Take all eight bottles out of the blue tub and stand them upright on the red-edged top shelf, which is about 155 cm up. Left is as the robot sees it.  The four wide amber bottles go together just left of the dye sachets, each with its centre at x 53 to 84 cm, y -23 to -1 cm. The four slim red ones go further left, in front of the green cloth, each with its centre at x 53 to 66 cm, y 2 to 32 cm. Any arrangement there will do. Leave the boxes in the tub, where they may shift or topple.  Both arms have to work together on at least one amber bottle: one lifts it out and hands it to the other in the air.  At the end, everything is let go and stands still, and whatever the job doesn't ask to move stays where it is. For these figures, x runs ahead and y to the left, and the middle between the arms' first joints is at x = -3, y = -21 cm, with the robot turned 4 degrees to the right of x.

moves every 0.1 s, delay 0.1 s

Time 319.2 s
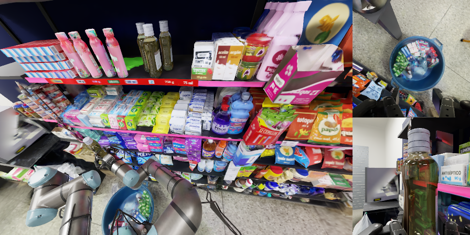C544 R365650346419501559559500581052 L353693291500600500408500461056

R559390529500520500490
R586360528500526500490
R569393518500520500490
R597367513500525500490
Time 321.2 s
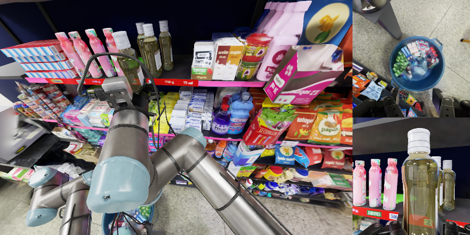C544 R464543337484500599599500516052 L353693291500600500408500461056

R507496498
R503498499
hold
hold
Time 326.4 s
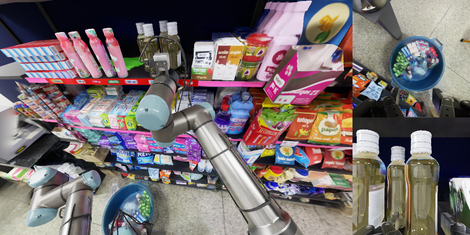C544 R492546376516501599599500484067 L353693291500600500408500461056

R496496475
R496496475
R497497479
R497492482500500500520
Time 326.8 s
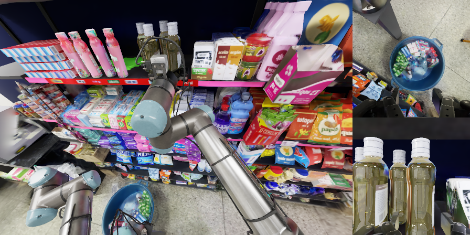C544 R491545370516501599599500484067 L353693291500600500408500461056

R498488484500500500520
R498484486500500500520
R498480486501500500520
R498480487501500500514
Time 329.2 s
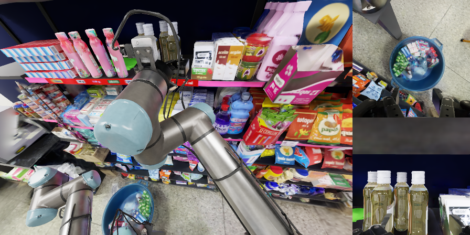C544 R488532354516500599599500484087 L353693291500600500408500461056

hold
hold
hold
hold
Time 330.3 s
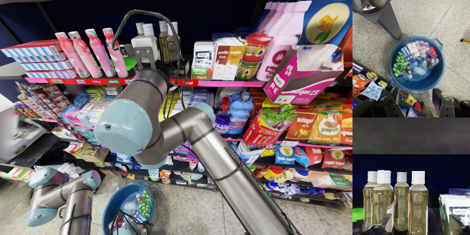C544 R488532354516500599599500484087 L353693291500600500408500461056

done
